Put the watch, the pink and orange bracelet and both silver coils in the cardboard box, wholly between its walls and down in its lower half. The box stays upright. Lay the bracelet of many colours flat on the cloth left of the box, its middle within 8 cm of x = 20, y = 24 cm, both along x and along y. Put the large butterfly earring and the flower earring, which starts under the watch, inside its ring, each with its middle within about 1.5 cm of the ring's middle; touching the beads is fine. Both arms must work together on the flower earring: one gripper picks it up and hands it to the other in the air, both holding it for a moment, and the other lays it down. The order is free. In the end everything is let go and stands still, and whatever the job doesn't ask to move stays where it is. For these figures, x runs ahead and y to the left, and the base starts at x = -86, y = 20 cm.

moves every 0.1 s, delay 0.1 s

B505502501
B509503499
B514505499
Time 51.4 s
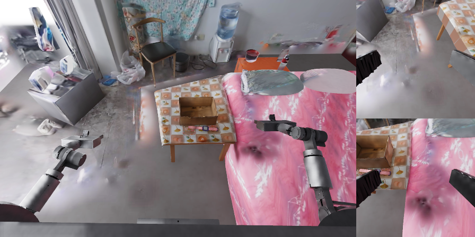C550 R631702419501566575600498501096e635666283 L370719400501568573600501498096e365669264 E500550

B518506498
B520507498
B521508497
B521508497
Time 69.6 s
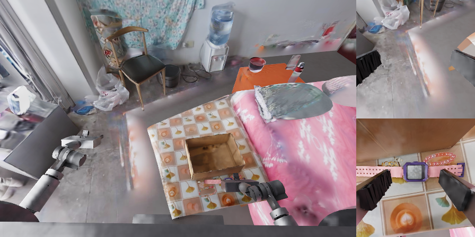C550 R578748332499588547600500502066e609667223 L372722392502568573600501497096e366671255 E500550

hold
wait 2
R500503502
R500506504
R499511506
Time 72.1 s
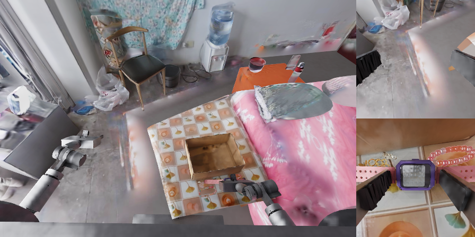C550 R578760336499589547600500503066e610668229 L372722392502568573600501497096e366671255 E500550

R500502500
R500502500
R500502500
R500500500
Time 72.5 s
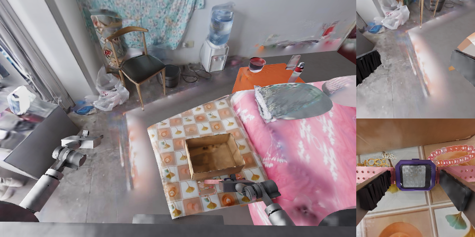C550 R578760336499588547600500503066e610668229 L372722392502568573600501497096e366671255 E500550

hold
hold
hold
hold
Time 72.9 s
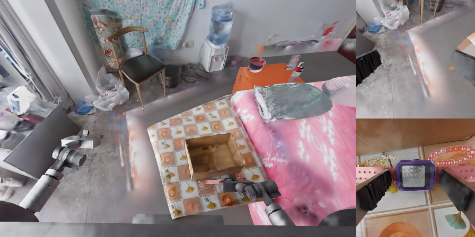C550 R578760336499588547600500503066e610668229 L372722392502568573600501497096e366671255 E500550

R500501500500500500460
R500501500500500500460
R500501500500500500460
R500501500500500500460
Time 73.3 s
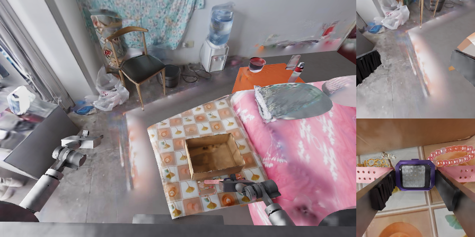C550 R578760336499588547600500503051e610668229 L372722392502568573600501497096e366671255 E500550

R500501500500500500460
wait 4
R500491499
R500482499
R500467498499499500490
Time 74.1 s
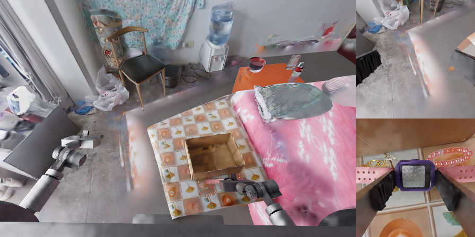C550 R578757336499589547600500503051e610668228 L372722392502568573600501497096e366671255 E500550

R500453497
R500447497499498500490
R500446496498497500490
R497447503497497500490
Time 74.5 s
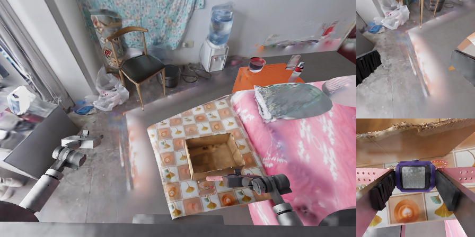C550 R579737334498590544600500505051e608667226 L372722392502568573600501497096e366671255 E500550

R494448510496497500490
R486467530495497500490
R479487547494497499490
R477497552495497499490
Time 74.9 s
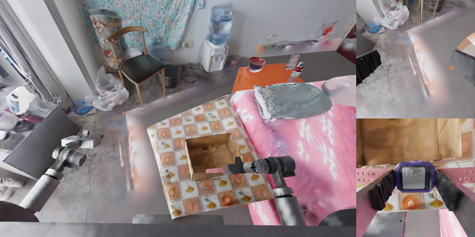C550 R575720342497593536599500510051e601668239 L372722392502568573600501497096e366671255 E500550

R477503553495497500490
R482520544495498500490
R486535537497498500490
R493546522
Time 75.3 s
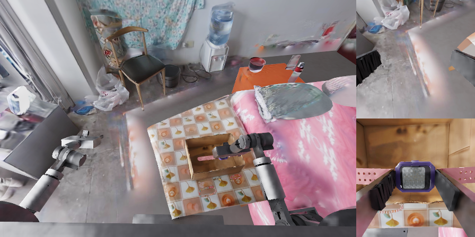C550 R566727362496596528599500515051e594666264 L372722392502568573600501497096e366671255 E500550

R498552510
R500549505
R500543505
R500534504
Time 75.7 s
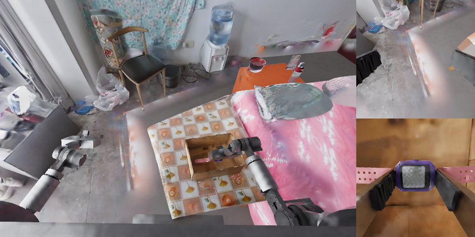C550 R564748368496596528599500515051e596665271 L372722392502568573600501497096e366671255 E500550

R500527503
R500520502
R500513502
R500506501
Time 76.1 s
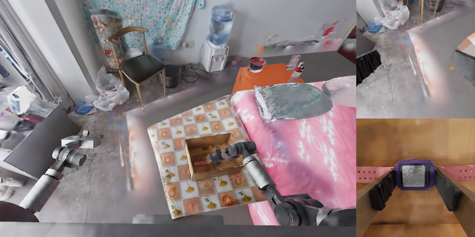C550 R564759369496596528599500515051e597665275 L372722392502568573600501497096e366671255 E500550

hold
hold
hold
R500500500500501500537
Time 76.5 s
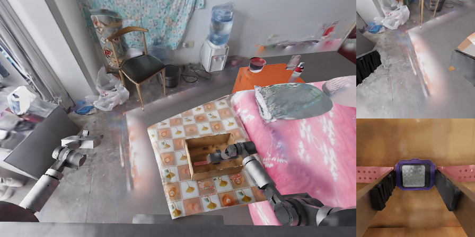C550 R564760369496596528599500515051e597664276 L372722392502568573600501497096e366671255 E500550

R500500500500501500537
R500490499500500500522
R500480498
R500464495
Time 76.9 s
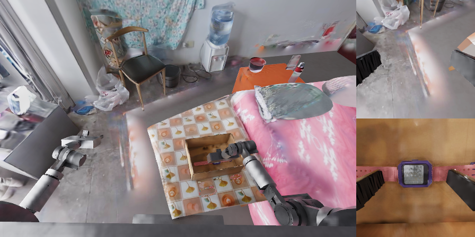C550 R564756369496596527599500515088e596665274 L372722392502568573600501497096e366671255 E500550

R501450493
R501446493
R501444493
R511451485506500501500
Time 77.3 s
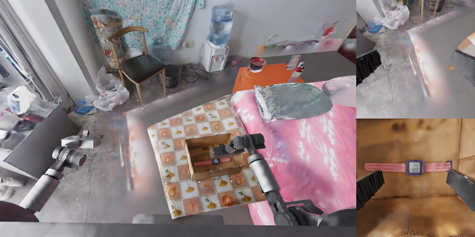C550 R565734366496596527599500515088e596666267 L372722392502568573600501497096e366671255 E500550

R521458476510500501500
R533479465514500502500
R541495461518500503500
R545505456517500502500
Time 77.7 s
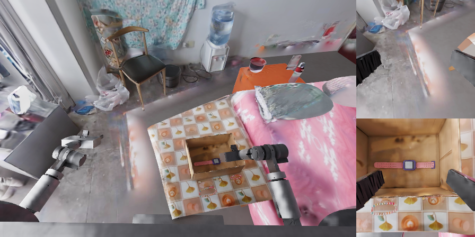C550 R575719355493589546599501515088e604669245 L372722392502568573600501497096e366671255 E500550

R544509457518501502500
R533530469515501502500
R521551482512500502500
R511553493509500501500
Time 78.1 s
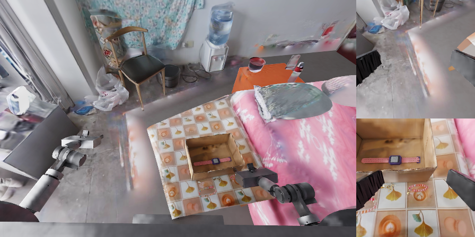C550 R591727341490572568599500514088e626665215 L372722392502568573600501497096e366671255 E500550

R503551500505500500500
R499540504504500501500
R499532503503500501500
R500522502
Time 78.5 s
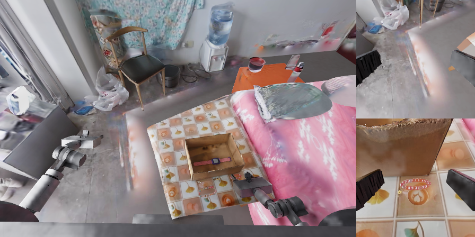C550 R592747341489566575599500515088e629665215 L372722392502568573600501497096e366671255 E500550

R500514502501500500500
R500507501
hold
hold
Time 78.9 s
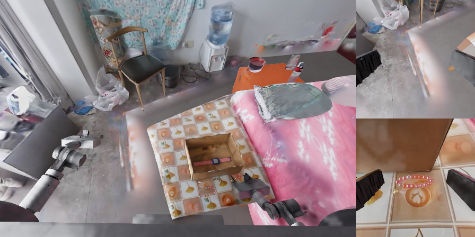C550 R592752342489565575599500515088e628666217 L372722392502568573600501497096e366671255 E500550

hold
R499503503
R498506506501498500500
R498510508501497501500
R499514509500497500500
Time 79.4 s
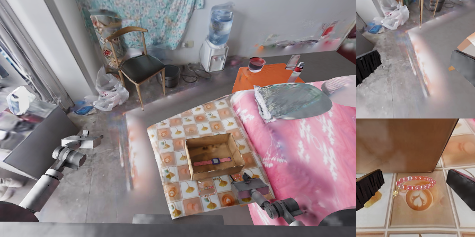C550 R591754344487564576599500517088e629667220 L372722392502568573600501497096e366671255 E500550

R499512506
R499511502
R500508501
R500505500
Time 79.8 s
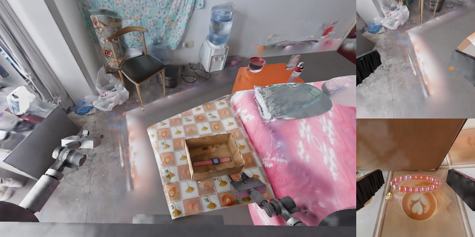C550 R591759345486564575598500519088e631668225 L372722392502568573600501497096e366671255 E500550

R500502500
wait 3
R500501500
hold
hold
R500501500
hold
R500501500
R500502500
hold
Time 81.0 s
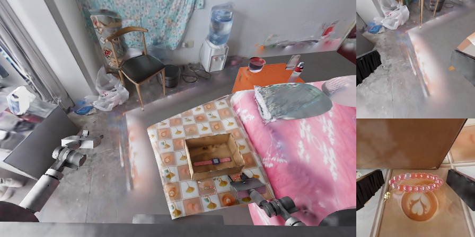C550 R591760346486564575598500519088e631669225 L372722392502568573600501497096e366671255 E500550

hold
hold
R500502500
hold
hold
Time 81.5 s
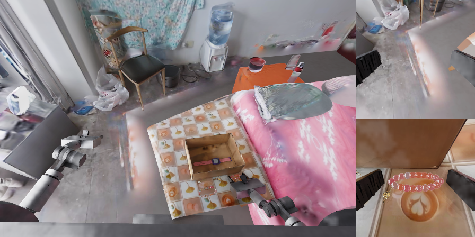C550 R591761346486564575598500519088e631669225 L372722392502568573600501497096e366671255 E500550

hold
R500502500
hold
R500500500
R500500500
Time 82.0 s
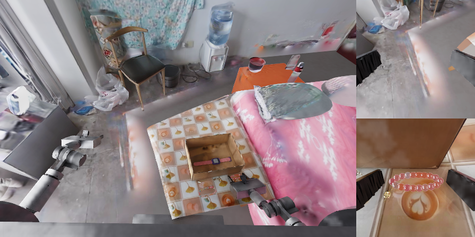C550 R591761345486564575598500519088e631669225 L372722392502568573600501497096e366671255 E500550

hold
hold
hold
hold
R500500500500500500477
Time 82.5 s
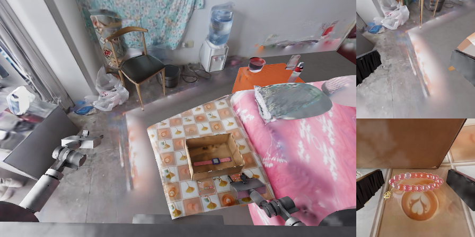C550 R591760345486564575598500519088e631669225 L372722392502568573600501497096e366671255 E500550

R500500500500500500477
R500501500500500500492
R500501500500500500494
R500500500500500500494
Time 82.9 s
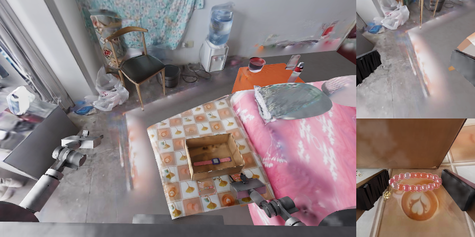C550 R591760345486564576598500519071e631668225 L372722392502568573600501497096e366671255 E500550

R500500500500500500494
R500500500500500500504
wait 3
R501492497501500501500
R501485494503500501500
R499470491505500501500
R497456489507500501500
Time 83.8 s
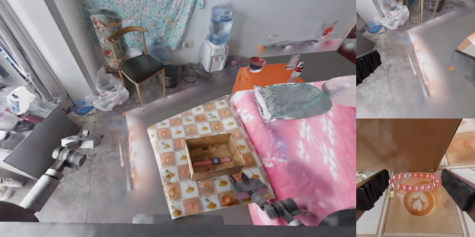C550 R591754344485561578598500519071e632667220 L372722392502568573600501497096e366671255 E500550

R494452489508501501500
R491449490507501502500
R489449494507502502500
R487450498508503502500
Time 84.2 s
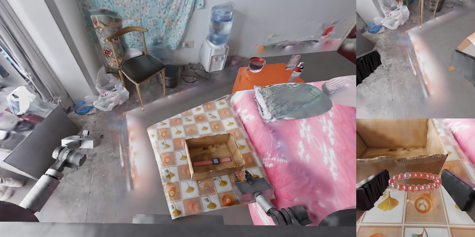C550 R588732340485551585598500518071e628662208 L372722392502568573600501497096e366671255 E500550

R481468518506502502500
R476487537504502501500
R476498546503503500500
R477507549502503500500
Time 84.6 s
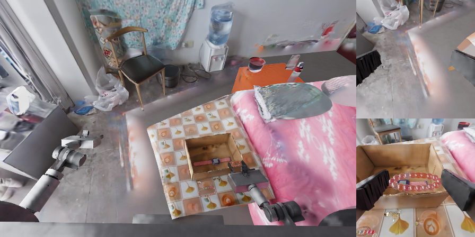C550 R580721350487544589599500514071e616662210 L372722392502568573600501497096e366671255 E500550

R477514548500502501500
R477519546498502501500
R479525543496502500500
R480530540494502499500
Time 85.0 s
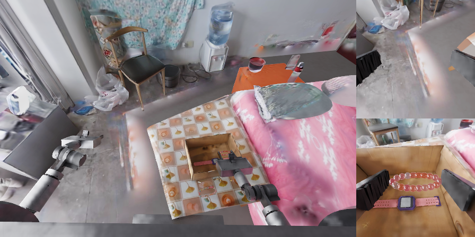C550 R570729371490546588599500511071e600666230 L372722392502568573600501497096e366671255 E500550

R482533536492502499500
R483535533491503500500
R487534526492502500500
R490532519492502500500
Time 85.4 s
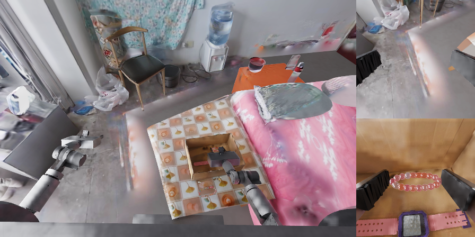C550 R563745385494557582600500508071e587664253 L372722392502568573600501497096e366671255 E500550

R495527513492502500500
R495521509493501501500
R498514506496500500500
R499508504
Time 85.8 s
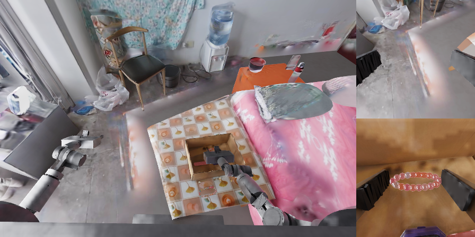C550 R561757390495565576600500506071e582660268 L372722392502568573600501497096e366671255 E500550

R500504502
hold
hold
hold
